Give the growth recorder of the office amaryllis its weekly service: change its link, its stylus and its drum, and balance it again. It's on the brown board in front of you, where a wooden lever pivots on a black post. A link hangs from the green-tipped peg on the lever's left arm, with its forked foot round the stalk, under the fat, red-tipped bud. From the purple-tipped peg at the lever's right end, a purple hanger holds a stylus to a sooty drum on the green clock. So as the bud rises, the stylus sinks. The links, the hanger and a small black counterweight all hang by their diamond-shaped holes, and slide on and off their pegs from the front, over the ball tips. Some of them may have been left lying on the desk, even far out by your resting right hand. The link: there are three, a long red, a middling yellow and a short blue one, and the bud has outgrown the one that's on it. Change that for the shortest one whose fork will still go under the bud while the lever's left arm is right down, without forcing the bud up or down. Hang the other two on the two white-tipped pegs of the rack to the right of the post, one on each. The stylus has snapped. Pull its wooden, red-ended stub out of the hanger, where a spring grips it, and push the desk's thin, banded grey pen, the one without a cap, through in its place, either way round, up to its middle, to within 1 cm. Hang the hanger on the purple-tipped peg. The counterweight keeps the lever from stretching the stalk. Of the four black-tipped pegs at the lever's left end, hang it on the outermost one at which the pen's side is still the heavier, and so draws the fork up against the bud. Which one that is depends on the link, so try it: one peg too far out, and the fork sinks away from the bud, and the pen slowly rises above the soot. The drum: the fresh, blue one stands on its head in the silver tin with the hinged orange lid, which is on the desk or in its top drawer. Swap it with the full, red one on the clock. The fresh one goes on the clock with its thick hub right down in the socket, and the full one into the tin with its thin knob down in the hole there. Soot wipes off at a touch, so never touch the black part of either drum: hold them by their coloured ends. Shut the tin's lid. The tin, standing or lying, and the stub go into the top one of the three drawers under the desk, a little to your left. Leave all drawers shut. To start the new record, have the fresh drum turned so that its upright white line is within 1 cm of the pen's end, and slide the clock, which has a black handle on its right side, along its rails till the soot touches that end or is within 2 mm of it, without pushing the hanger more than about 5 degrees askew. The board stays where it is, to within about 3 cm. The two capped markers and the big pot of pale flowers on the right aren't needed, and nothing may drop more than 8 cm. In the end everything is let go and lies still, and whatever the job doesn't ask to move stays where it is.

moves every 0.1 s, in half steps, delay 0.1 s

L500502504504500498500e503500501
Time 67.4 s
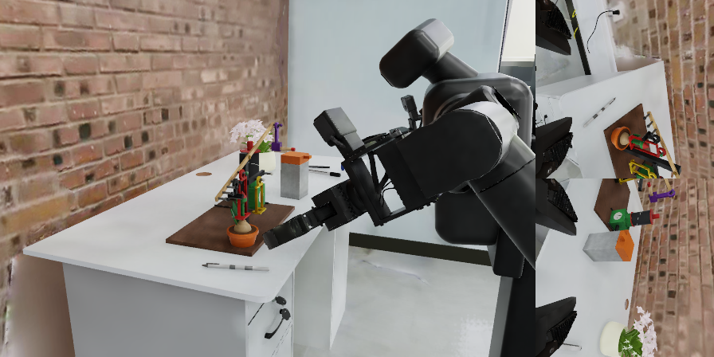C516 R569572598403526498498500600083e668579528 L500571417434557549560501580083e596570359

L498508514512502494500e507498501
L497520524522504486500e515496503
L496534531530504480500e523494506
L498548535539502475500e533492508
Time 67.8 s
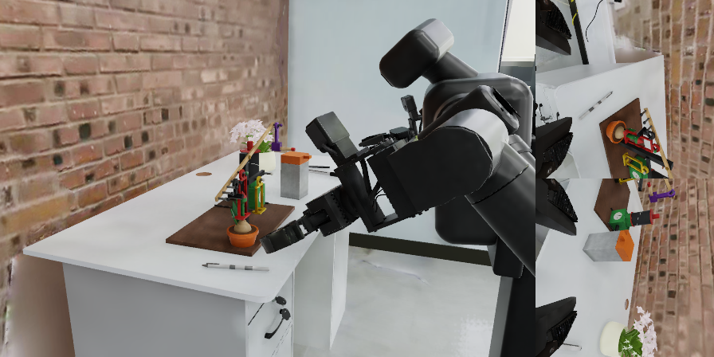C516 R569572598403526498498500600083e668579528 L499574422439554558561486578083e599570360

L500564536543498471500e540490511
L507582530543496466500e542486512
L516598526542494465500e545484513
L524614519540488464500e549482515
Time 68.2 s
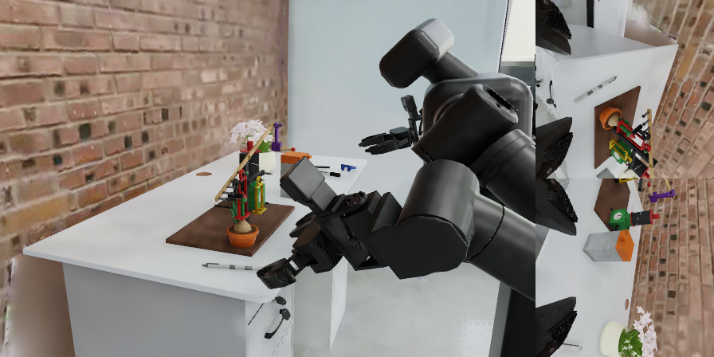C516 R569572598403526498498500600083e668579528 L499588428448545572553450569083e607567362

L539622518534486466500e549478517
L554622517529488469500e548478518
L565612516525490469500e542478516
L564596514518490475500e534480514
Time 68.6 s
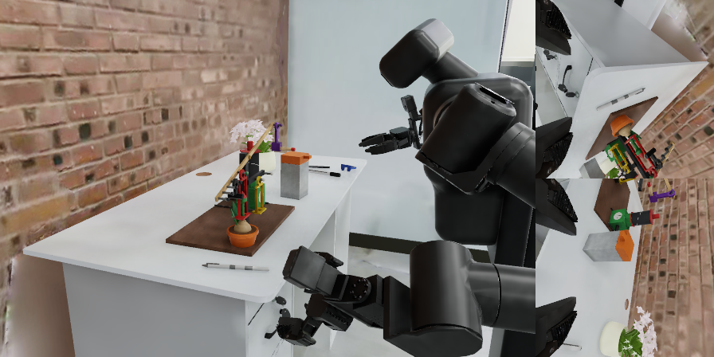C516 R569572598403526498498500600083e668579528 L508612432450539577534427559083e616564365

L553572511511492483500e528482510
L538544508507496487500e517488507
L517518502503498494500e506496503
L504504500
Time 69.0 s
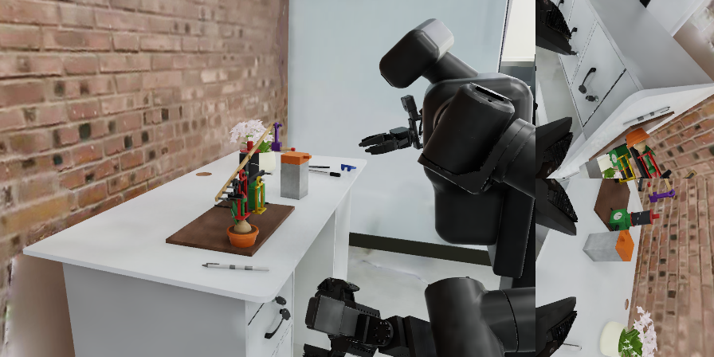C516 R569572598403526498498500600083e668579528 L515621433450539577525421556083e619561367

hold
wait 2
L497504506504498500500e499506503
L486514521518492495500e488524508
L473530539534486491500e476546515
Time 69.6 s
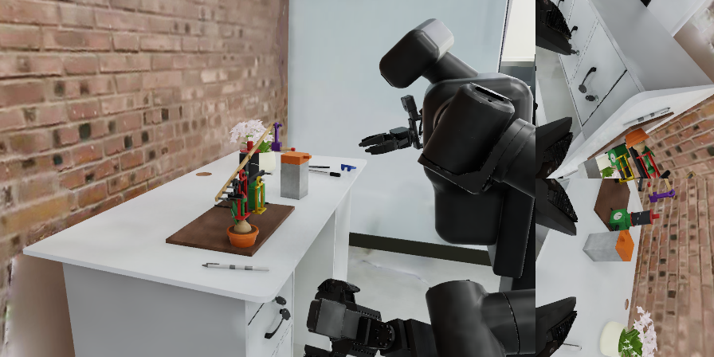C516 R569572598403526498498500600083e668579528 L514622435448536578522418552083e618564368

L467548558545482486500e464562521
L470566572546480481500e456570527
L477580582544482477500e450570530
L489590584537484476500e449564531
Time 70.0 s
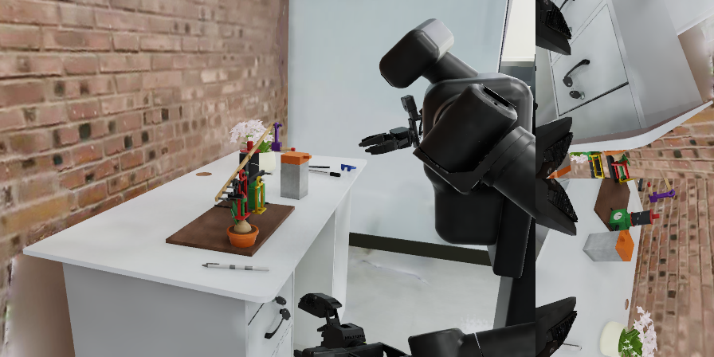C516 R569572598403526498498500600082e668579528 L508635447440517578505403525083e611575372

L499588577527488477500e451554527
L506572564518494482500e460540523
L505544540511498490500e472526515
L502518517e487510505
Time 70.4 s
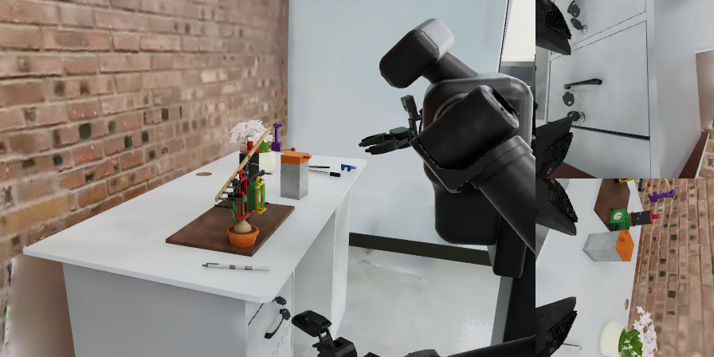C516 R569572598403526498498500600082e668579528 L508650459437514576491401511083e604584377

L499504503
hold
hold
hold
L490502507500500500466
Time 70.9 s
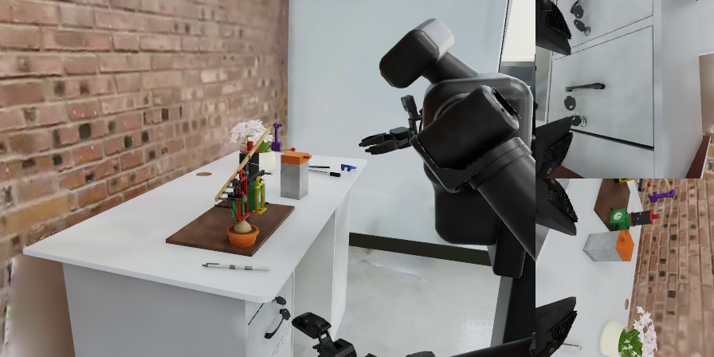C516 R569572598403526498498500600082e668579528 L508650460437514576491401511083e602585378

L485502515500500500466
L484500517500500500469
L486502516500500500480
L487504514500500500494
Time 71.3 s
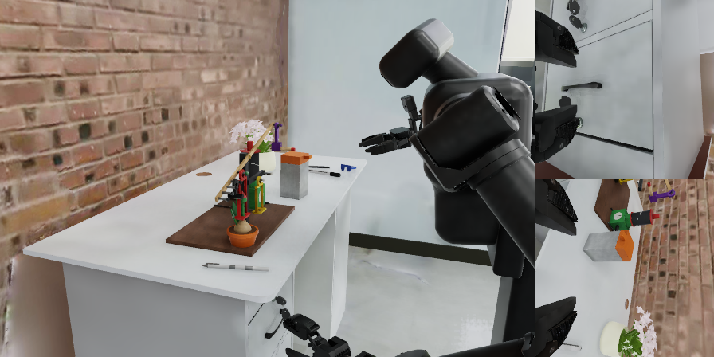C516 R569572598403526498498500600082e668579528 L505650463437514576491401510049e601587379

L491502509
L494502510500500500478
L494504510499500498478
L492502511499500498483
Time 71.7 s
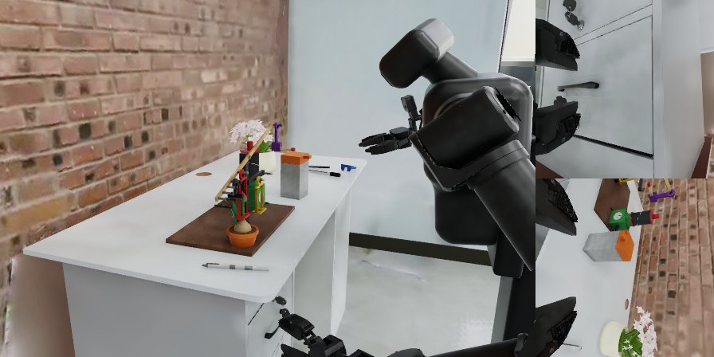C516 R569572598403526498498500600082e668579528 L504651464437514576491401511034e599588380

L491500509500500500492
L494502510e487504496
L496502509e487502496
L496502509
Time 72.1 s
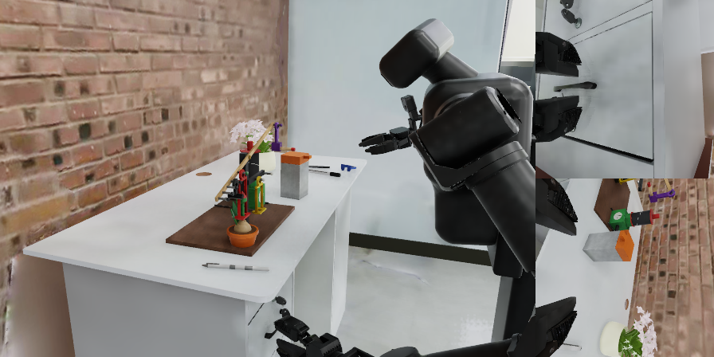C516 R569572598403526498498500600082e668579528 L502651466437514576491401511027e598589380

L495502507
L496502505
L497502506
L495502507
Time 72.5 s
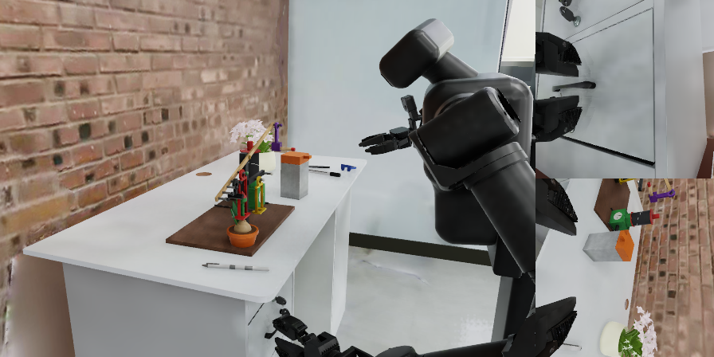C516 R569572598403526498498500600082e668579528 L501651467437514576491401511027e597589381

L495502507
L495502507
L495504507
L495502507
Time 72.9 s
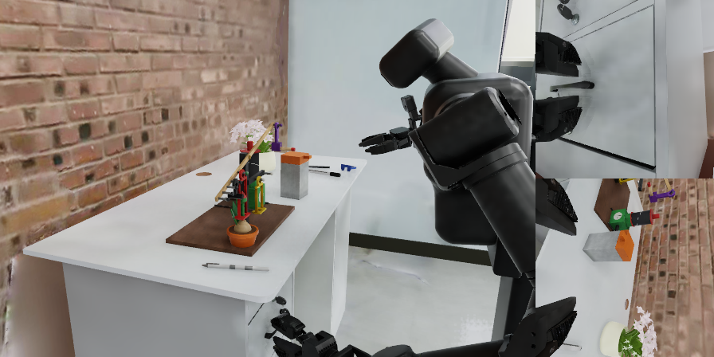C516 R569572598403526498498500600082e668579528 L500651468437514576491401510027e596590381

L497502506
L498502505500500500473
L499502503500500500473
L500502500500500500482e495498494
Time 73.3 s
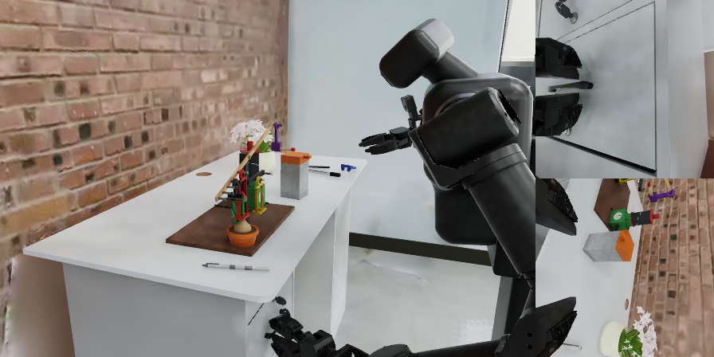C516 R569572598403526498498500600082e668579528 L500652469437514576491401511009e595591382

L500500500500500500492
L501500502500500500492
L500498500500500500492
L500498500
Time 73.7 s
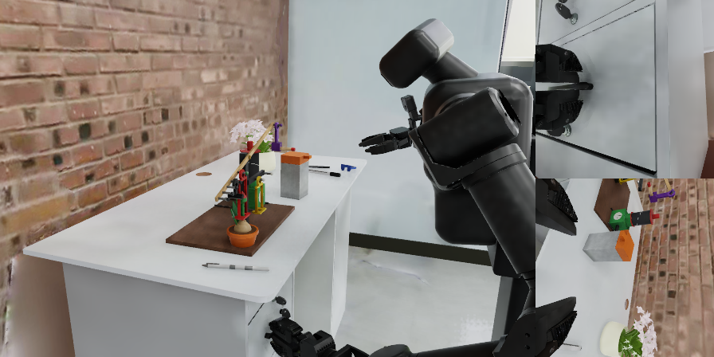C516 R569572598403526498498500600082e668579528 L500652469437514576491401511009e597590381

L498500501
L498500501
L500498500
L516500496e513496500
L556502482e547482500
L603502465e584464502
L629502454e600450502
L625500454e592446504
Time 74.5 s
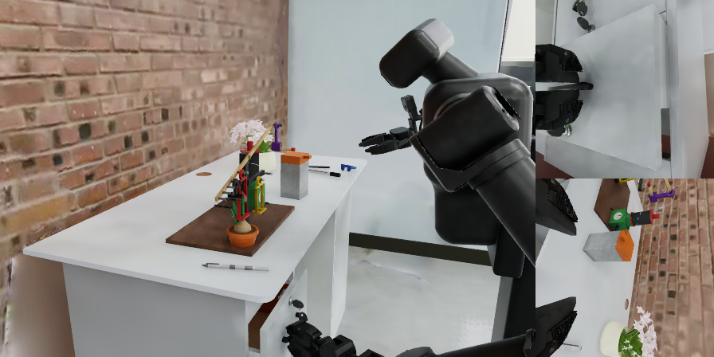C516 R569572598403526498498500600082e668579528 L516652463437513576492401511009e607585382

L589500468e563458504
L540500486e528480501
L510498497
hold
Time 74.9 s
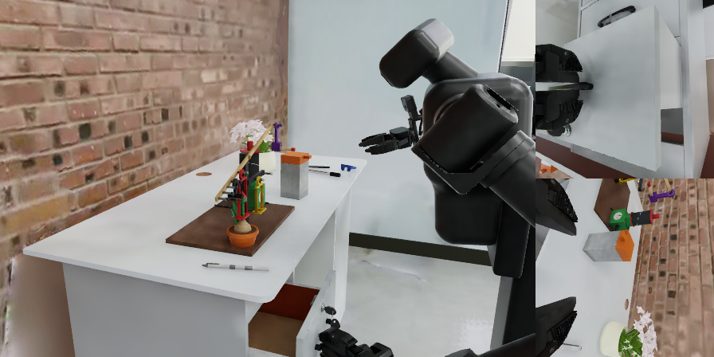C516 R569572598403526498498500600082e668579528 L527652459437514576491401511009e618579382

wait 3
L532502488e520486503
L605504459e558454513
L670502437e587424520
L653500443e573428519
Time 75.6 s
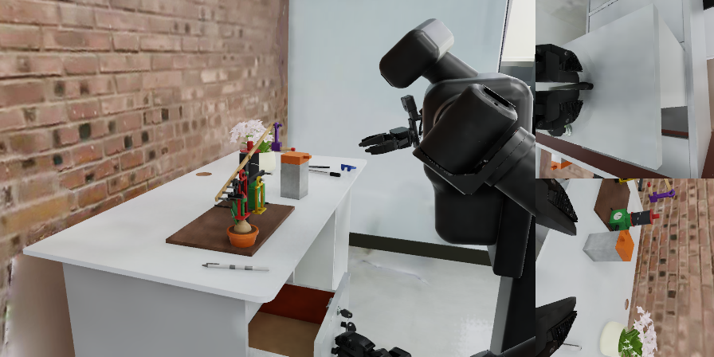C516 R569572598403526498498500600082e668579528 L545652452437513577492401511009e624574384

L576498472e534464509
L515498494
hold
hold
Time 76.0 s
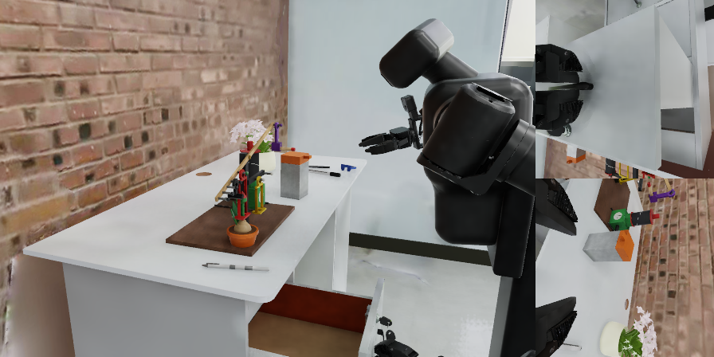C516 R569572598403526498498500600082e668579528 L555652448437514576491401511009e631567385

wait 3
L498498501500500500522
L498498501500500500522
L498500501500500500518
L502504499500500500508
L502504499
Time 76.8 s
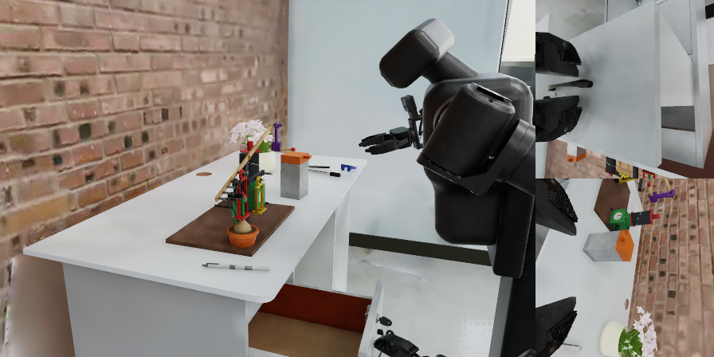C516 R569572598403526498498500600082e668579528 L554651449437513577492401510029e631567385

L502506499
L501506497
L503506496
L504506498
L502506499
L501506497
L501506497
L501504497
L501504497
L503504496
L504504498
L502504499
L501504497
L503504496
L503504496
L502504499
R498500501e502500504 L502504499
R494498501500496500500e502496512 L503504496
R488496499502492499500e505492527 L503504496
R483494502501488497500e507486539 L501504497
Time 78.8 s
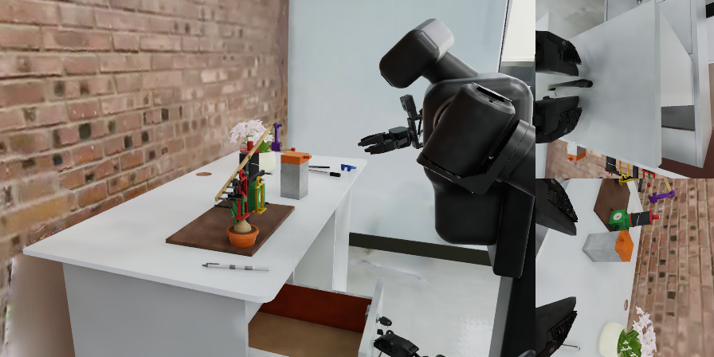C516 R568572598404526496496499600082e669578532 L554651449437513577492401510029e630567386

R476494501500484496500e508482554 L501504497
R471494501500482496500e505476563 L503504496
R467494501500480496500e505470570 L504504498
R462492500501476493500e501462580 L502504499
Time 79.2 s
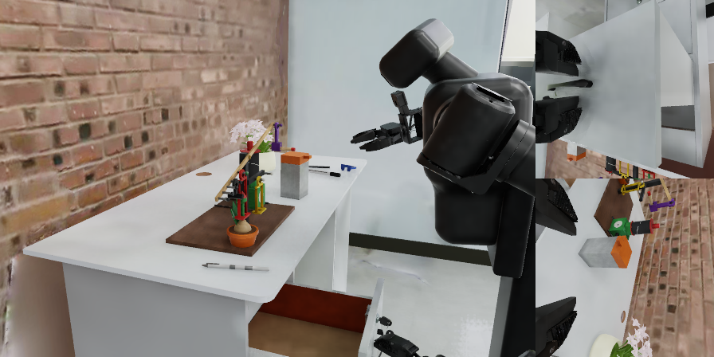C516 R562570598406529484483498598082e669573544 L554651449437513577492401510029e630567386

R458494497502474490500e494456589 L501504497
R453494497501474488500e486450591 L503504496
R450494494501474488500e479444594 L503504496
R446496492500472487500e470436594 L502504499
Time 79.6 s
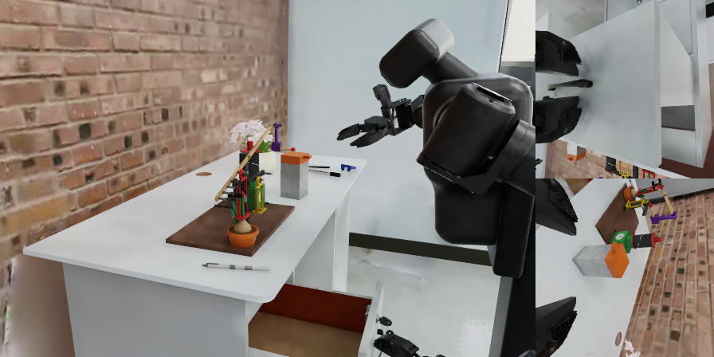C516 R552567597413536467464499593082e666563563 L554651449437513577492401510029e630567386

R444500488501470484500e459430595 L502504499
R441500486502472481500e448426592 L503504496
R439502482502472481500e440422585 L503504496
R438504480502472481500e429420577 L501504497
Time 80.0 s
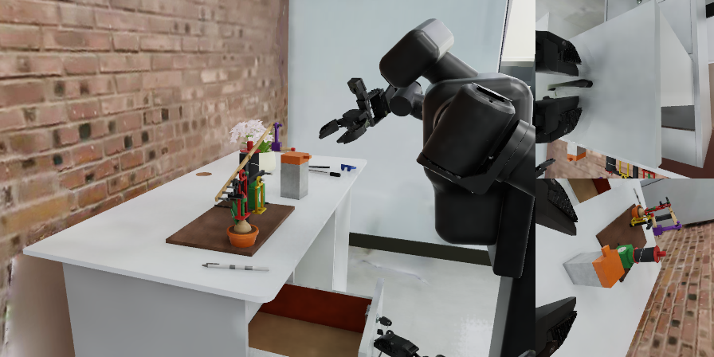C516 R539566593427546450444503583082e656548581 L554651449437513577492401510029e630567386

R437508478502474478500e420418568 L501504497
R437510474504476478500e411418559 L504504498
R438512471506476477500e405422547 L504504498
R439514469507476478500e399426536 L501504497
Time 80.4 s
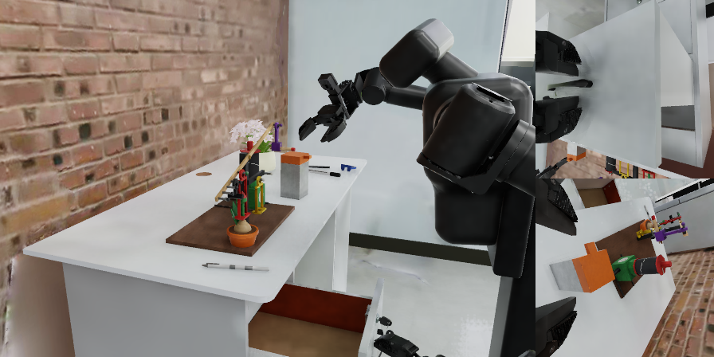C516 R526567587446558439431511571082e638531594 L554651449437513577492401510029e630567386

R440514466508478480500e397430524 L501504497
R440514463508480480500e396436513 L503504496
R445514463508482480500e398438503 L503504496
R446514465509484482500e401444495 L502504499
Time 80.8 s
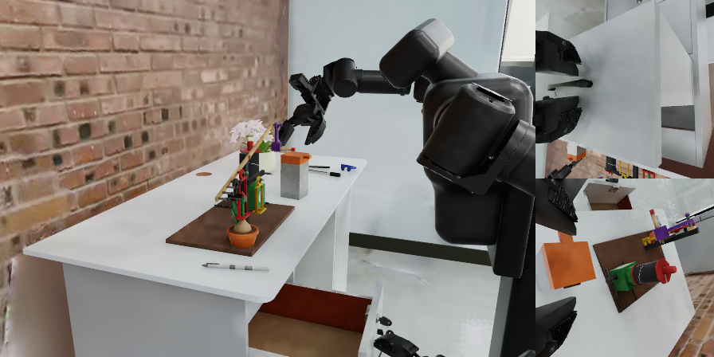C516 R513570579465568436422517560082e617517597 L554651449437513577492401510029e630567386

R449514463510486484500e406452488 L502504499
R454516463511486486500e412460482 L503504496
R458516463510486488500e419466479 L503504496
R464514465508488489500e429472476 L501504497
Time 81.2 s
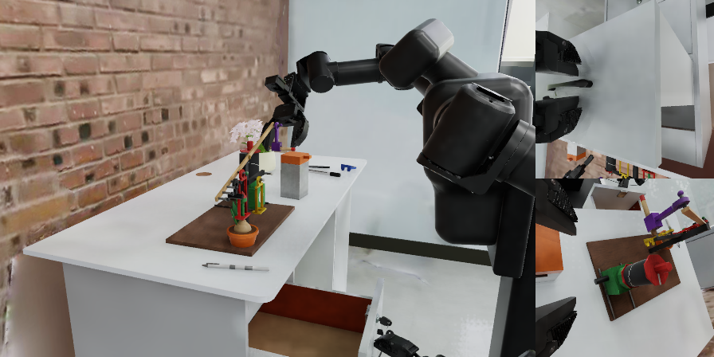C516 R503572571479575438418521553082e599508594 L554651449437513577492401510029e630567386

R468514469508490489500e438476476 L501504497
R473512474507492492500e448482477 L504504498
R480510479504494495500e461486482 L504504498
R486506487503496496500e475492486 L501504497
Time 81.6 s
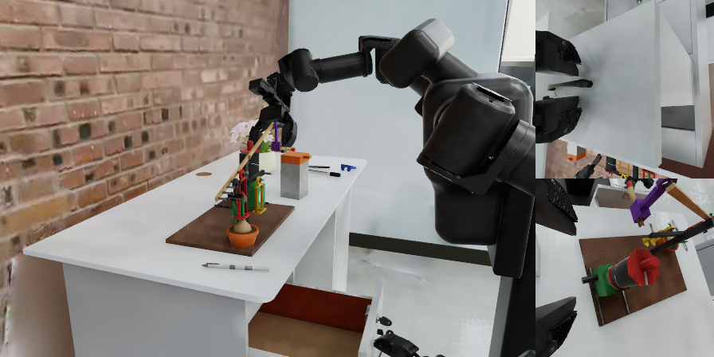C516 R497574564488579440416524548082e587504590 L554651449437513577492401510029e630567386

R492504493e485496492 L501504497
R496502497e494498497 L503504496
L503504496
L502504499
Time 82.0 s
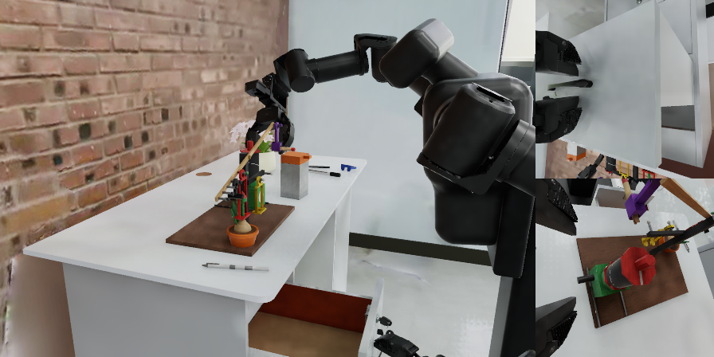C516 R497575563489580441416524548082e584503588 L554651449437513577492401510029e630567386

L502504499
L503504496
L503504496
L501504497
L501504497
L504504498
L504504498
L501504497
L501504497
L503504496
L503504496
R492520502505492497500e478506491 L502504499
R480566501516476492500e433524474 L502504499
R477606494521466485500e404546457 L503504496
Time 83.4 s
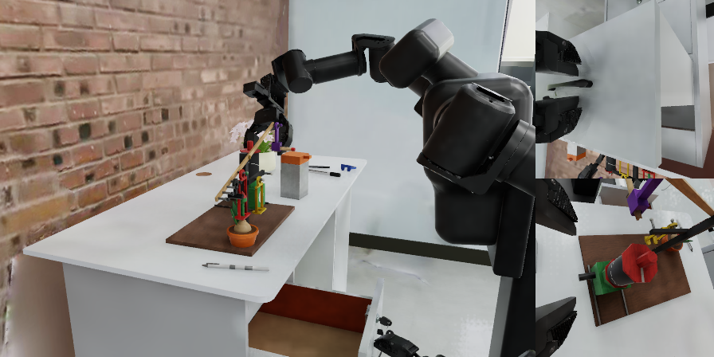C516 R494580564495583445412523542082e579505586 L554651449437513577492401510029e630567386

R486594489515472485500e420548463 L503504496
R495546496505488493500e467526483 L501504497
R499510503 L501504497
L504504498
